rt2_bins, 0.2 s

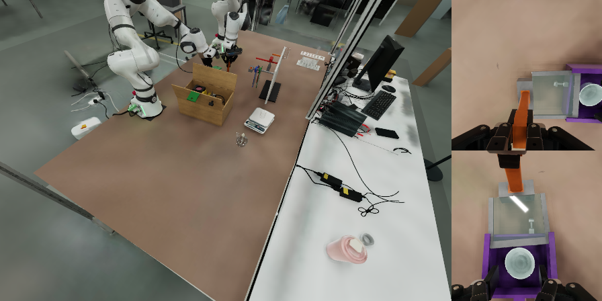R 168 23 51, 23 28 -93, 75 -66 -1, 56. L 253 124 109, -9 9 -99, -66 -75 -1, 15. Camera 847 -1159 868, -23 55 -81, 88 47 7

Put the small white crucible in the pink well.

0 129 130 122 128 128 128 93 128 128 128 128 128 128 255
